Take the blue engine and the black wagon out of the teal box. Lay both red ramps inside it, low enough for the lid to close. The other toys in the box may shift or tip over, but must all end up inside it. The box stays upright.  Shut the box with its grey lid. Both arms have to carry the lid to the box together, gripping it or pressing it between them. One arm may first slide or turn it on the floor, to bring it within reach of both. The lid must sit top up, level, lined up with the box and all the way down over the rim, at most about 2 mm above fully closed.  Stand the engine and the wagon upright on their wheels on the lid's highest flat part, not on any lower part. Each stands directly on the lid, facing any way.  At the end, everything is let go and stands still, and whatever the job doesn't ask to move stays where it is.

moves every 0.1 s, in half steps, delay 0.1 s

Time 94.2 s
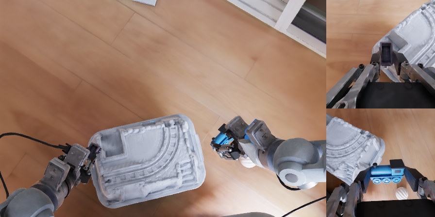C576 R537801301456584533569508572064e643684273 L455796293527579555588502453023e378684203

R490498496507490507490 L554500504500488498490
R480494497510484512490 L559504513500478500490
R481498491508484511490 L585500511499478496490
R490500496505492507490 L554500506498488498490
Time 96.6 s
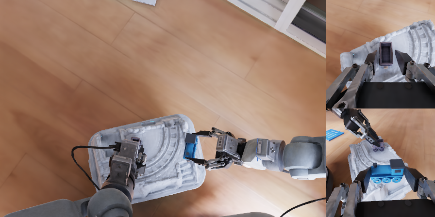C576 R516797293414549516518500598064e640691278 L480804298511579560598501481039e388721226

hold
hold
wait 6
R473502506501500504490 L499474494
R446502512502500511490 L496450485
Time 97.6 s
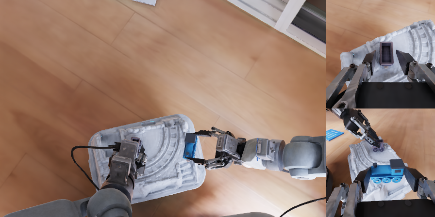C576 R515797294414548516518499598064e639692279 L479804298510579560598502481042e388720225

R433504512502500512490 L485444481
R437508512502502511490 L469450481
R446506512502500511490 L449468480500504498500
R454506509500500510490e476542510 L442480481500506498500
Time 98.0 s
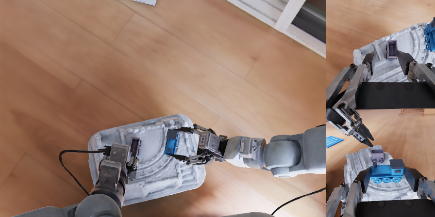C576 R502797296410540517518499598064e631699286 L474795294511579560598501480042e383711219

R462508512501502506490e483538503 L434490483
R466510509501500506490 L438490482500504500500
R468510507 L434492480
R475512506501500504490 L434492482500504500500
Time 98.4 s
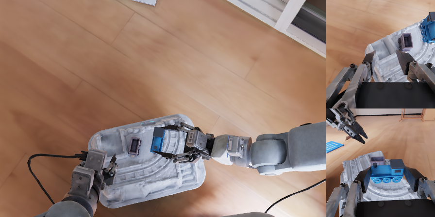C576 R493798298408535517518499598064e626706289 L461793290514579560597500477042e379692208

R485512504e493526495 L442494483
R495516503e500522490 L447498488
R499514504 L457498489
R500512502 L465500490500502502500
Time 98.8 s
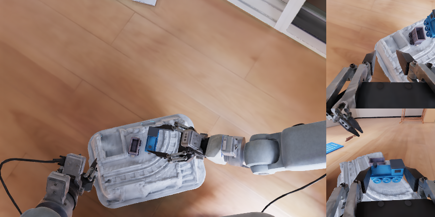C576 R490800299407533518518499598064e624711289 L450791287515579560597500476042e379678199

R498510500 L473500492
R498508502 L479500493
R498504502e504512488 L485502494
R500508500e506516487 L493502495
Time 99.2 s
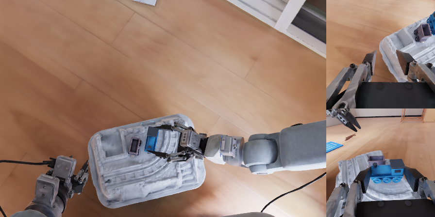C576 R490801299407533517518499598064e623712289 L445790286515579560597501475042e380673196

R504514501 L496502497
R504518501
R500516500
R500512500
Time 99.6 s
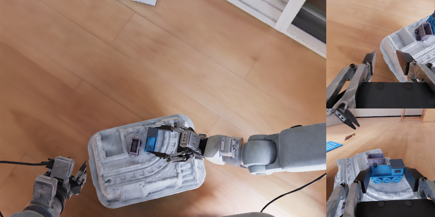C576 R490804299407533518518499598064e624714287 L444790285515579560597501475042e380672196

R502506500e504510490
Re506508491
R504502501500502500523
R502502500500502500523
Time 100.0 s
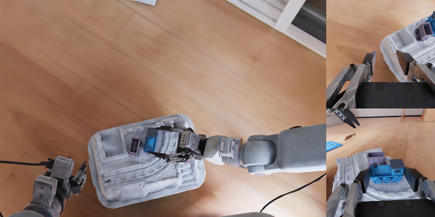C576 R490805299407533518518499598065e624716286 L444791285515579560597501475042e380672196

R502502500500500500519
R502502498500500500506
hold
hold
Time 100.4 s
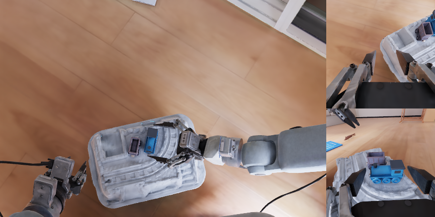C576 R490805299407533518518498598086e624715286 L444791285515579559597501475042e380672196

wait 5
R527482496
R554464488
R567454486
R564452482
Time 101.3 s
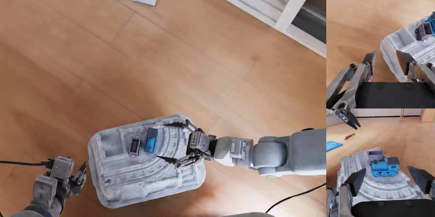C576 R498801298407533518519498598086e630711282 L444791285515579559597501475042e380672196

R563452484e562456439
R563452484e562458431
R536470491
R507488495
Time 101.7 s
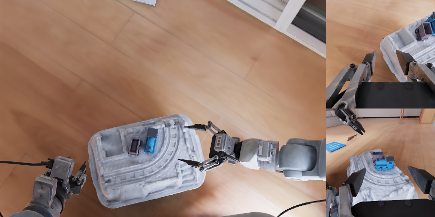C576 R511793295407533518519498598086e642702272 L444791285515579559597501475042e380672196

R494496497
hold
hold
hold
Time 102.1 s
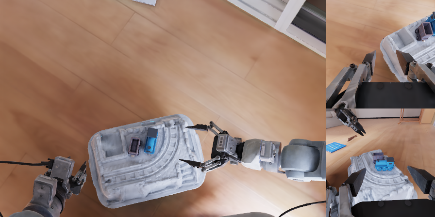C576 R511792294407533518519498598086e643701270 L444791285515579559597501475042e380672196

hold
hold
hold
hold
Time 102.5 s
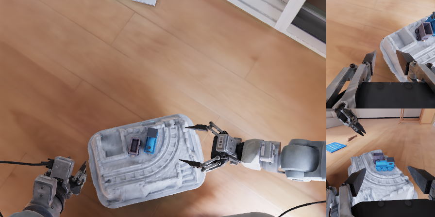C576 R511792294407533518519498598086e642701270 L444791285515579559597501475042e380672196

hold
hold
hold
hold
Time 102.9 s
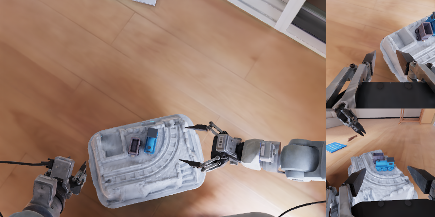C576 R511792294407533518519498598086e642701271 L444791285515579559597501475042e380672196

hold
hold
hold
hold
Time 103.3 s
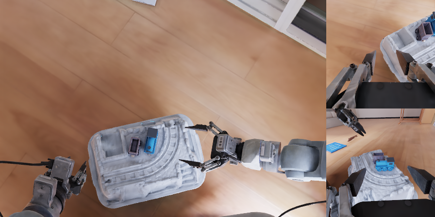C576 R511792294407533518519498598086e642701271 L444791285515579559597501475042e380672196

done
